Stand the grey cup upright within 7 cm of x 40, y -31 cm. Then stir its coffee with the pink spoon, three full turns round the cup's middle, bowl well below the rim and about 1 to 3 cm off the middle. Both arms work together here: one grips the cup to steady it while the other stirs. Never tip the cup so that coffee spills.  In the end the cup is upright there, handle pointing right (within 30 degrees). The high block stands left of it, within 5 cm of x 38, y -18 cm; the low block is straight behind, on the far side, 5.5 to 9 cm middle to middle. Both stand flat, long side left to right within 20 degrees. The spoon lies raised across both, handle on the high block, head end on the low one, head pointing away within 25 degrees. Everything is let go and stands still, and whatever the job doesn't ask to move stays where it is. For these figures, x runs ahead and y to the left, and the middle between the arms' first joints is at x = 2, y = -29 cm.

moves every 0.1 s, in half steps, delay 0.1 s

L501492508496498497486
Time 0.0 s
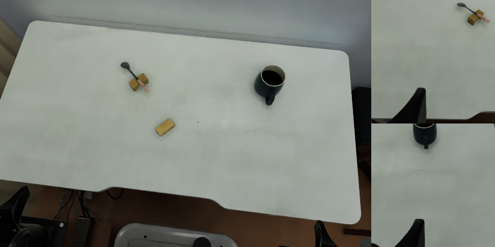C571 R569627249514564576599496485100 L415626262511565576599495489100

L504484516491496493486
L511468539482490486493
L518454560475486479500
L526452577473482477500
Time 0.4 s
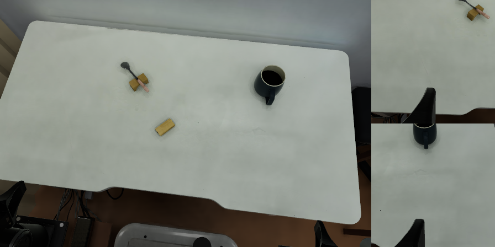C571 R569627249514564576599496485100 L416623266512572569599489493087

L531458583475482479500
L525470571480484484500
L535480570482486486500
L542488573480484486500
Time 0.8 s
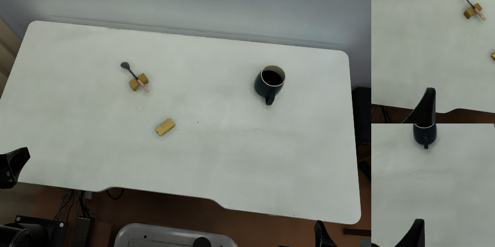C571 R569627249514564576599496485100 L421617277515580558598479503087

L540490577483482490500
L543498579483482492500
L550506576483484492500
L554512576483484492500
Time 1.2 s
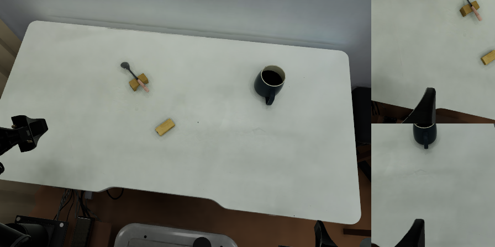C571 R569627249514564576599496485100 L427617288513586550596477514087

L542508557489488495500
L543514555490488497500
L548524556490488497500
L555528564488486498500
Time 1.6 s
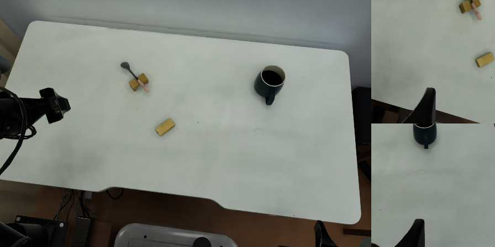C571 R569627249514564576599496485100 L436620298511590542594477524087

L545522549492490497500
L546530546492490499500
L550532546492490499500
L559540551490488499500
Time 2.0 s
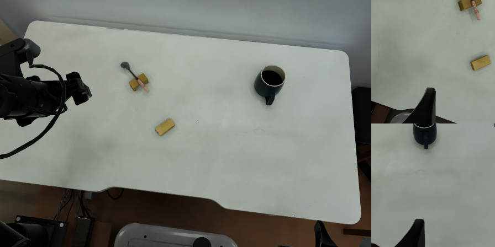C571 R569627249514564576599496485100 L443626306509593535593480531087

L548532540492492499500
L547536536494492499500
L551544536494490501500
L559552539492488501500
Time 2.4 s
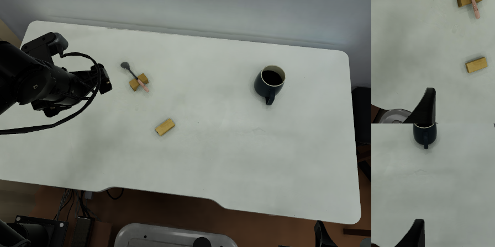C571 R569627249514564576599496485100 L451633312506595530591482537087

L546542530494490501500
L546544526494492501500
L549550524494492501500
L556560527494490503500
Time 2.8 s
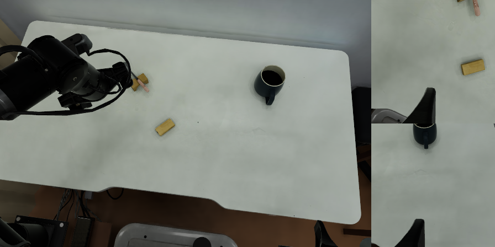C571 R569627249514564576599496485100 L459641316504597525589486543087

L545548520496492502500
L542550517496492502500
L546556514496492502500
L552566515494492503500
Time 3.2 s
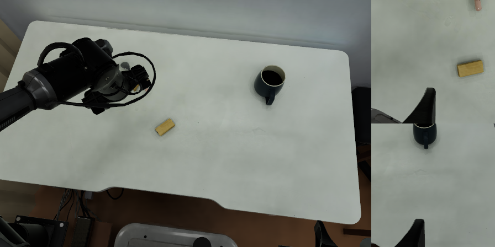C571 R569627249514564576599496485100 L465650318501598521587489547087

L542552513496494502500
L539554509496492502500
L541560507496492502500
L547572506496490502500
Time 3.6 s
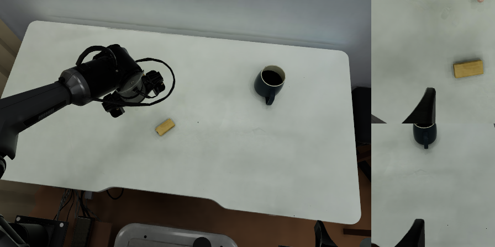C571 R569627249514564576599496485100 L472661320497598517585493552087

L539556503496494502500
L536558499498494502500
L536562497499494504500
L542574495497492504500
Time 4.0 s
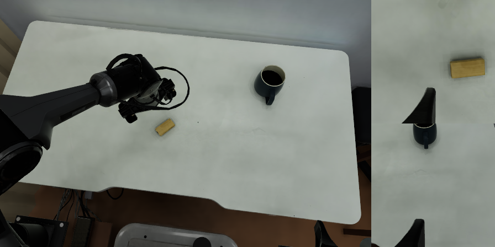C571 R569627249514564576599496485100 L478672319494599514583497555087

L534558496499494504500
L529554494499494504500
L526550495498494502500
L524550495
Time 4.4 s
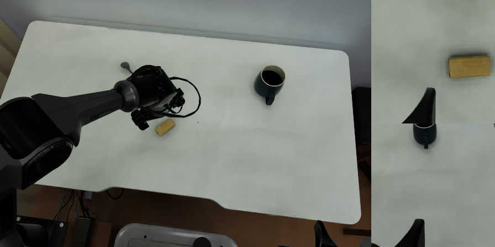C571 R569627249514564576599496485100 L482682318491599512581501558087

L521544493500496502500
L517536494500496502500
L516524496
L514520496
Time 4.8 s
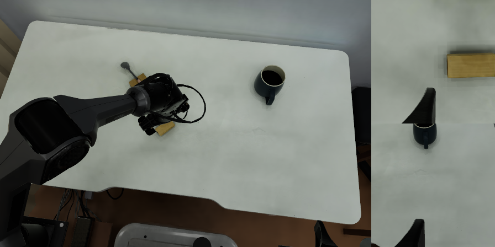C571 R569627249514564576599496485100 L485689317490599511580502560087

L512518496500498502500
L512518496
L510516497
L508516497
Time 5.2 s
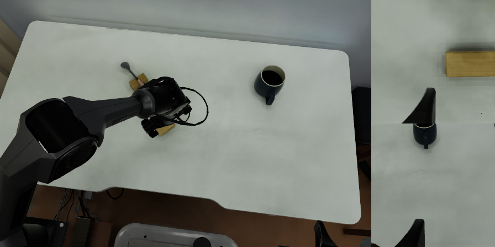C571 R569627249514564576599496485100 L486691316489599510579503561087

L508514497500498502500
L508510499
L506504499
hold
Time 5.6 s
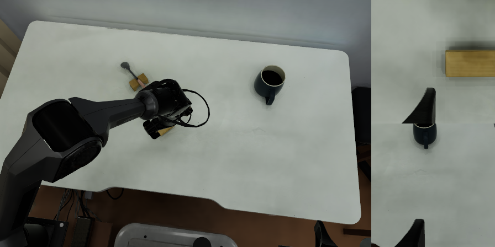C571 R569627249514564576599496485100 L487693316489599510579503562087

hold
hold
L500514500
L496526502
L491552505
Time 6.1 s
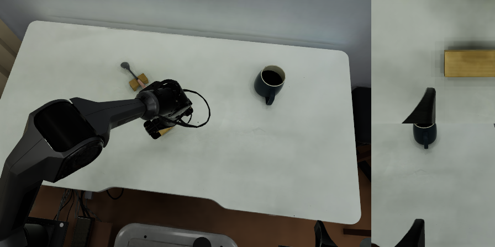C571 R569627249514564576599496485100 L487695316488599510579504562087

L489566509
L489554509
L489548509
L489544509
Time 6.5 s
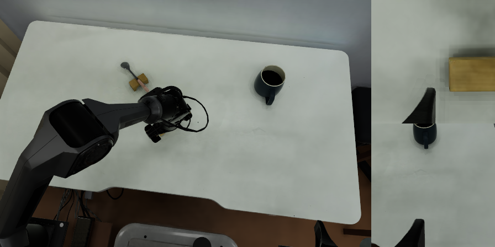C571 R569627249514564576599496485100 L486704316488599510579503561087

L491534507
L493524507
L497514508
L499508508
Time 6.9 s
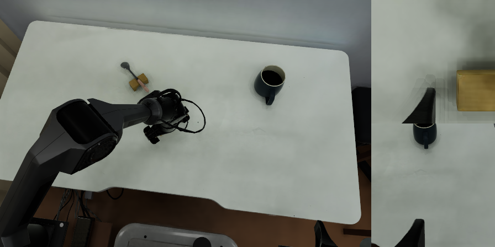C571 R569627249514564576599496485100 L485708317487599510579504561087

L499504508
L497502506502498498484
L497502506502498498484
L497502506502498498491
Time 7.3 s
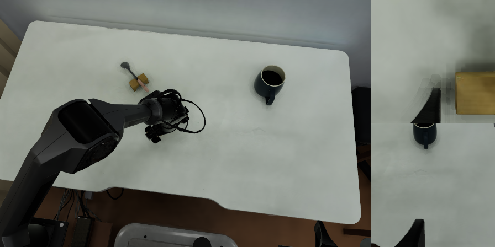C571 R569627249514564576599496485100 L485709317488599510579503561072

L495500505
L496500502
L496502501
L496500499498500500460
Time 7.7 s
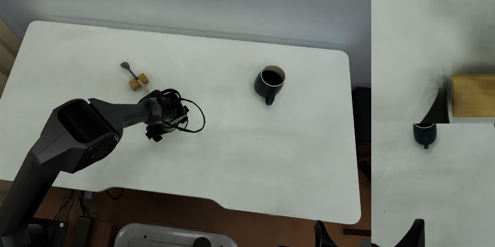C571 R569627249514564576599496485100 L485709318489599511579502562071

L498500498498500500460
L500500498500500500460
L500500498500500500460
L500500498500500500460
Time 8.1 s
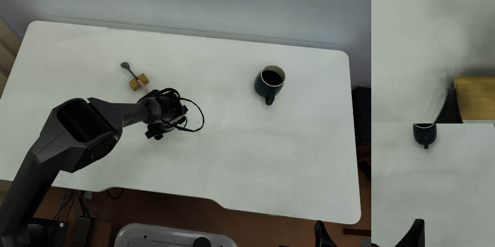C571 R569627249514564576599496485100 L485709318489599511578502562058

L500494498
L500488498
L500476498
L502464502
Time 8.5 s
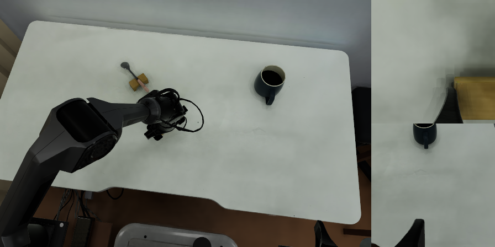C571 R569627249514564576599496485100 L484708318488599510578503562058

L504462501
L504466499
L502478498
L501486496
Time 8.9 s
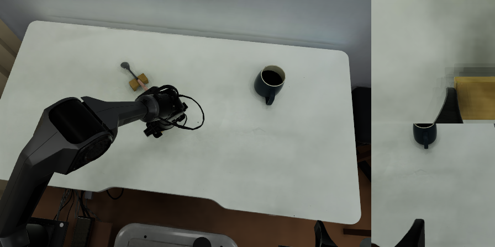C571 R569627249514564576599496485100 L484704319489599511579502562058

L501492496
L501494496
L504492498
L504494498
L504496498
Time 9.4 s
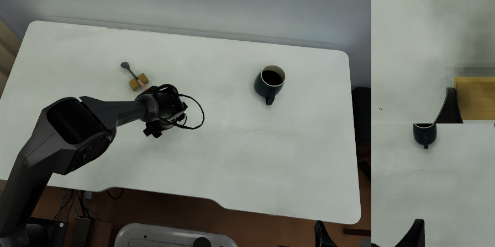C571 R569627249514564576599496485100 L484703318488599511578503562058

L504498499
L504498501
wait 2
L502488502
L502478502
L501466508500506500490
L498460512500512500490
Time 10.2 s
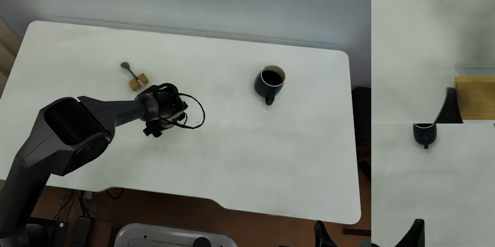C571 R569627249514564576599496485100 L484700318488599511579503561058

L493468525500526500490
L487478538500534500490
L482490549500542500490
L479496557500546500490
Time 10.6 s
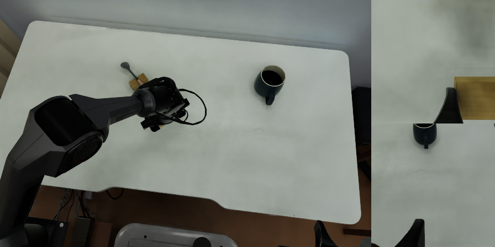C571 R569627249514564576599496485100 L483696321490599512589504546058

L481498559502548500490
L485502558502548498490
L485506556502548498490
L485508554500550498490
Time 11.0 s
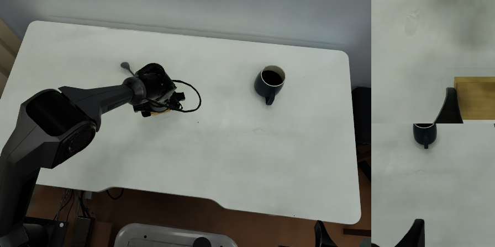C571 R569627249514564576599496485100 L480695330493599513598504521058

L485512554500548498490
L485514552500548498490
L486528544502538498490
L489542536502530500490
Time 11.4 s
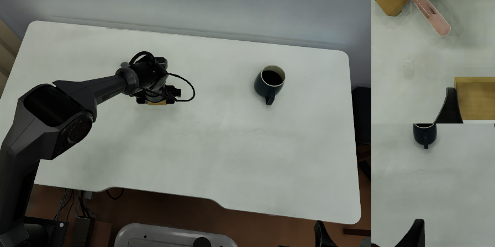C571 R569627249514564576599496485100 L477696337498599513600503494058

L493560525502516500490
L498568514502508498490
L503562508
L505550505
